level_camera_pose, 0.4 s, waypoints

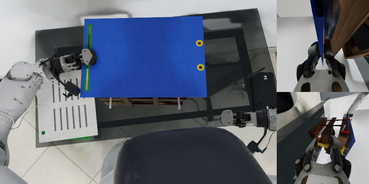R 325 832 65, -92 39 2, -39 -91 14, 39. L -161 737 283, 97 -3 25, 3 100 1, 4. Camera 1056, 0 98 20, 100 0 0
R581708266408539502461409514039 L460684321597497525503600501004

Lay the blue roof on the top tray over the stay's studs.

R581708266408539502461409514040 L460683321597498524502600501000
